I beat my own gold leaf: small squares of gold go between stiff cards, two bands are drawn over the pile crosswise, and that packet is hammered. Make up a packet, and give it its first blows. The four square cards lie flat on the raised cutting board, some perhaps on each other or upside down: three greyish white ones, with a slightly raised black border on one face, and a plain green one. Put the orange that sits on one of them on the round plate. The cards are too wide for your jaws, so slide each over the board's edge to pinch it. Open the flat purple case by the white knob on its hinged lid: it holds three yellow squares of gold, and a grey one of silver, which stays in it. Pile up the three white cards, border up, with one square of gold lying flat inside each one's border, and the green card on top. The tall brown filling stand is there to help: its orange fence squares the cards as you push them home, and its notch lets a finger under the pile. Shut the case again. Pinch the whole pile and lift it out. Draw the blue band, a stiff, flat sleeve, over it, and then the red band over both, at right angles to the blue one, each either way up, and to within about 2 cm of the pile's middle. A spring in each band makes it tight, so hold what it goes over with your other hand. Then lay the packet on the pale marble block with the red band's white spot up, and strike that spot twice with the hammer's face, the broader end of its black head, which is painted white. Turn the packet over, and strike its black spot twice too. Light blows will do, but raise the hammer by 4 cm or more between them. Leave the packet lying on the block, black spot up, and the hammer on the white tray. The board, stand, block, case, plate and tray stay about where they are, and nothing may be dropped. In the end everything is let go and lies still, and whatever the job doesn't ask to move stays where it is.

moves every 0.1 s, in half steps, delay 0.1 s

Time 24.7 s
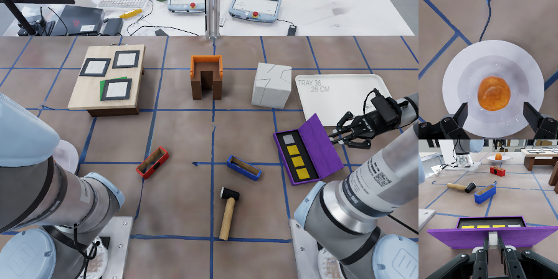C560 R599657338415550484481500598015 L360657324501600500572500569081

R504502500498500508521
R502500500498500504521
R500500500498500502521
R500498500498500502521
R500500500500500502519
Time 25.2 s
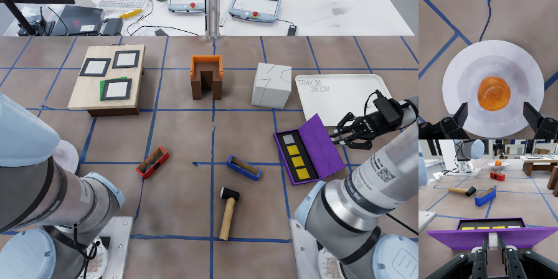C560 R599657339413546483481500598025 L360657324501600500572500569081

hold
hold
hold
hold
hold
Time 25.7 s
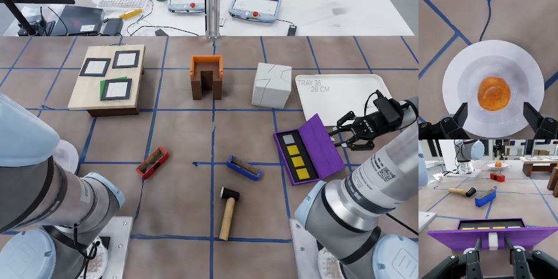C560 R599657339412545483481500598036 L360657324501600500572500569081

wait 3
R502498500
R506496500
R514492502
R520490503
R528486505
R530482505
R530478505498500500510
R528474505498500500510
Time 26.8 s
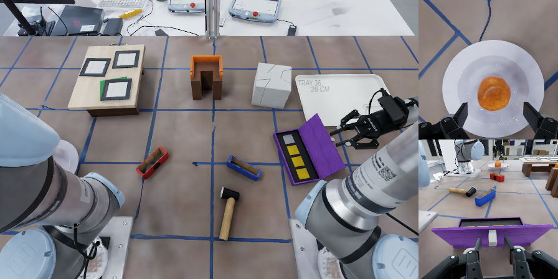C560 R602656339412545484481499598036 L360657324501600500572500569081

R524470503498500500510
R520466503500500500510
R516464503500500500505
R514462502
R510468502
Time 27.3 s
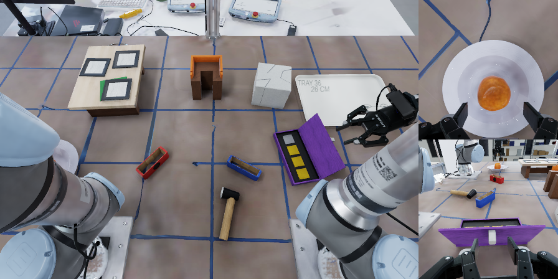C560 R606651340412545484482500598046 L360657324501600500572500569081

R508472500
R504482500
R504488500
R502492500
R502496500
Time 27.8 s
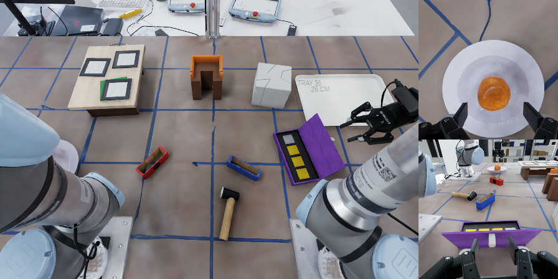C560 R607648340412545484482500598046 L360657324501600500572500569081

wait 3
R486500496504490492500
R454506489515468472500
R417510481532438445500
R387510476549410422500
R377502480563396406500
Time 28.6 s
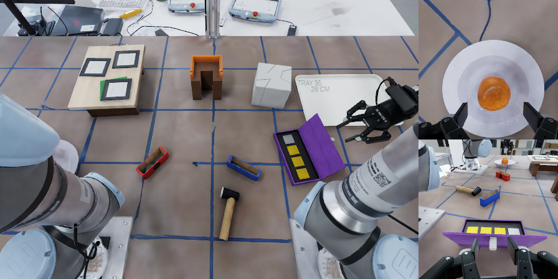C560 R602648339420555476470497595046 L360657324501600500572500569081

R382492488569396406500
R406484497561414422500
R436484502544442447500
R462488503527466469500
R480494501515482484500
